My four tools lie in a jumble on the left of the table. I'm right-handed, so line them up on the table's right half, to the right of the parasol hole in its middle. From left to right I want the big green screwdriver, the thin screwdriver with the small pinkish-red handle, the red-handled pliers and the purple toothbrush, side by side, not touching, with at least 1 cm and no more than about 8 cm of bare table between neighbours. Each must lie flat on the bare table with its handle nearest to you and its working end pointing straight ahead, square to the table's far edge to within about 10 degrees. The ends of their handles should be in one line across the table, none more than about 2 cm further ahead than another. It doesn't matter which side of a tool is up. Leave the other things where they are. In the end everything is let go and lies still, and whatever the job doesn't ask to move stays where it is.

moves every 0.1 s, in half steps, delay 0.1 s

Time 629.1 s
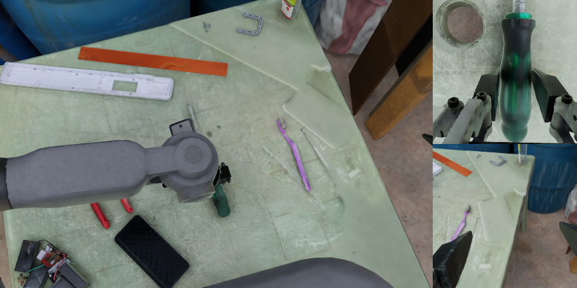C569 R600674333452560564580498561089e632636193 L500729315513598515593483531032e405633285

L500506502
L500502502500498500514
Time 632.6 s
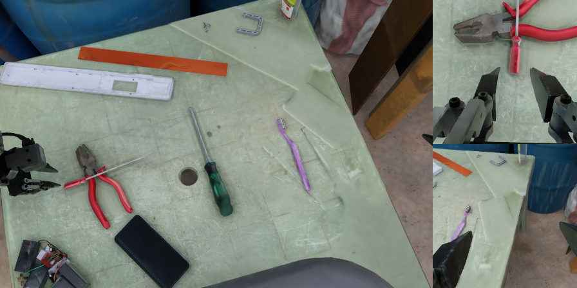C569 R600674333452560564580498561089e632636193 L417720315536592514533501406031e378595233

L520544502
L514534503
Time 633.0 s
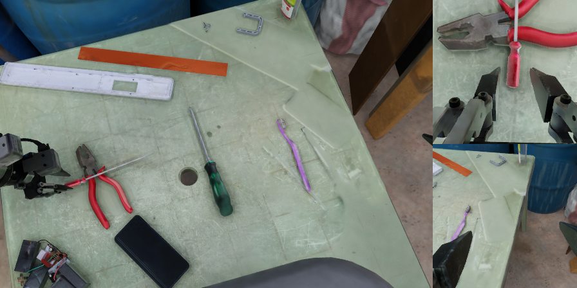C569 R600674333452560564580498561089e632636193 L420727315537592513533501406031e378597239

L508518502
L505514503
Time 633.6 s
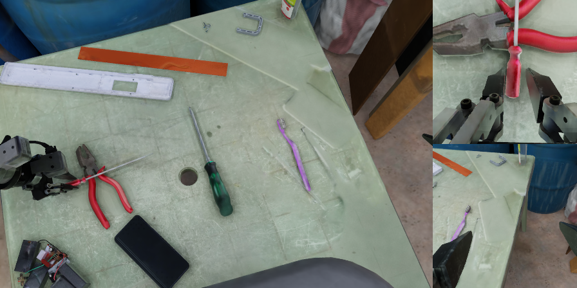C569 R600674333452560564580498561089e632636193 L421731316537592513533500406013e379599242

L502500500500500500488
L502500500500500500488
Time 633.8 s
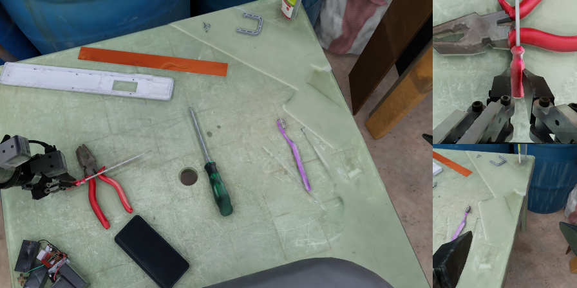C569 R600674333452560564580498561089e632636193 L421731316537592513533500406013e379599242

L502500500500500500488
L502492500
L500484498
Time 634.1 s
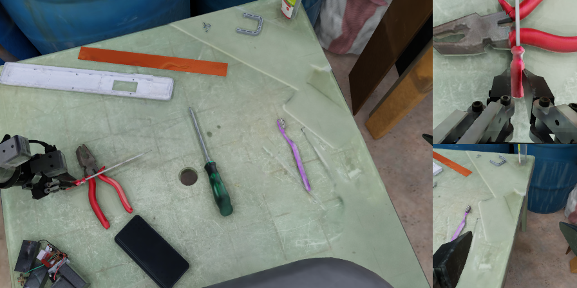C569 R600674333452560564580498561089e632636193 L421730316537592513533500405013e379599241

L500466500
L500456500
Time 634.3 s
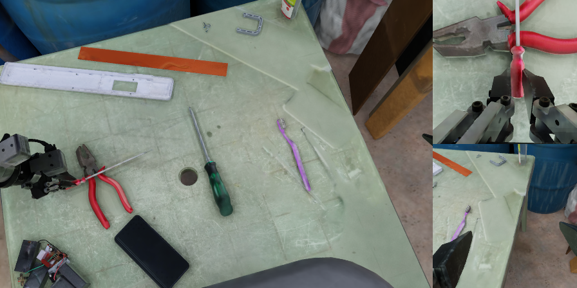C569 R600674333452560564580498561089e632636193 L421728315537592513533500405013e379597240

L500450502
L500450500
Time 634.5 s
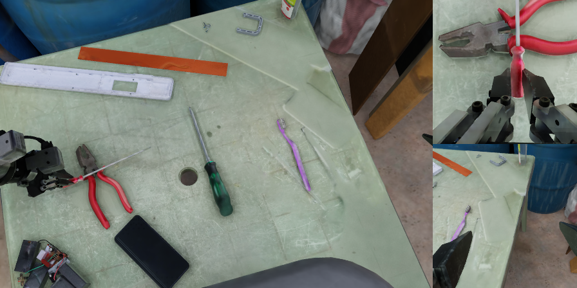C569 R600674333452560564580498561089e632636193 L422723316537592513533500405013e379596238

L500462500
L500474500
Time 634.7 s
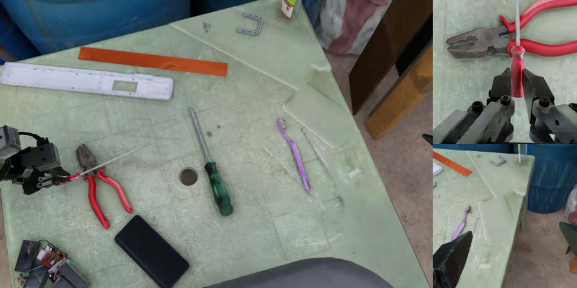C569 R600674333452560564580498561089e632636193 L422718316537592513533500405013e379594236

L500488498
L500496500
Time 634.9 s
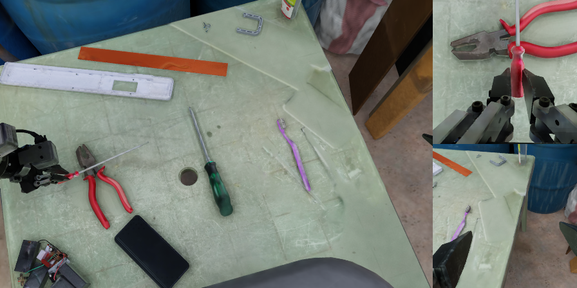C569 R600674333452560564580498561089e632636193 L422717316537592513533500405013e379594235

hold
hold
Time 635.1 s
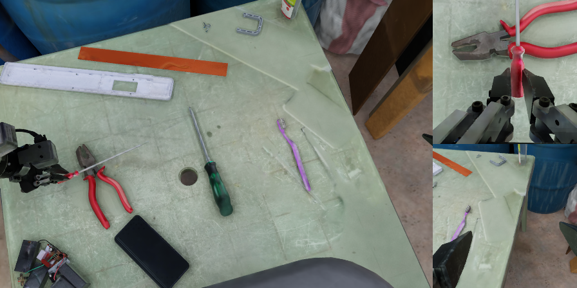C569 R600674333452560564580498561089e632636193 L422717316537592513533500405013e379593235

hold
L529494496496486501490
L561490492491474502490
L605480487488464499490
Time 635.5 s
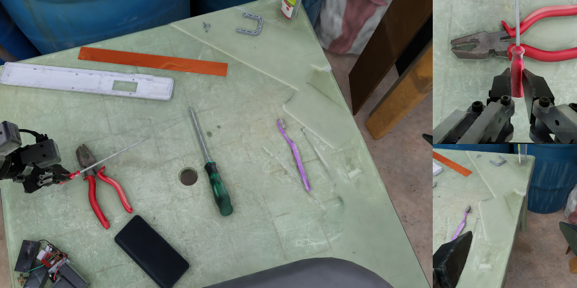C569 R600674333452560564580498561089e632636193 L426716315535593514543497410013e379593235

L626478486485454501490
L639480482485452501490
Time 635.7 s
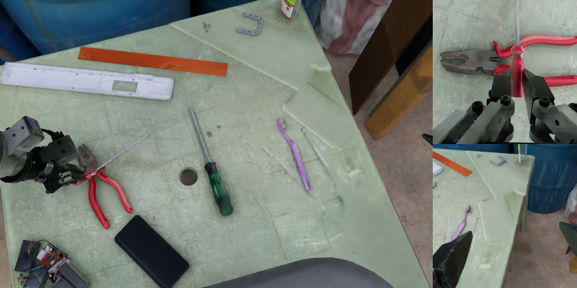C569 R600674333452560564580498561089e632636193 L437714315531594516560493420013e380592238

L643484479485452501490
L642490477488450499490e545472589
